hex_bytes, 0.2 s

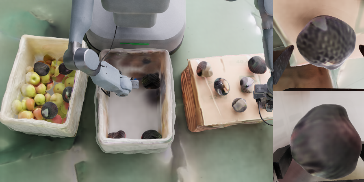R -75 1860 729, -13 90 42, 1 42 -91, 90. L 697 1689 563, 18 98 7, 3 -7 100, 98. Camera 1924, 2 94 34, 100 -2 0

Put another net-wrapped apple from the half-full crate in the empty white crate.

7EF7F48138008008003927FD80783C80080080008C
